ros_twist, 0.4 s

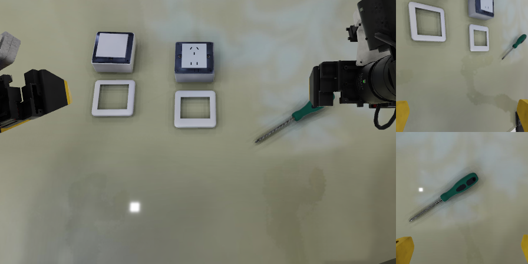R 302 -256 192, 44 -5 -89, -4 -100 4, 93. L 276 227 211, 35 -57 -74, -6 -81 59, 94. Camera -22 4 730, 43 -1 -90, -3 -100 0

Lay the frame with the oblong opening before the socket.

right_twist: {linear: {x: -0.008, y: -0.031, z: 0.013}, angular: {x: 0.00, y: -0.01, z: 0.01}}
right_gripper: {position: 0.094}
left_twist: {linear: {x: -0.003, y: -0.003, z: -0.004}, angular: {x: 0.01, y: 0.01, z: -0.01}}
left_gripper: {position: 0.094}
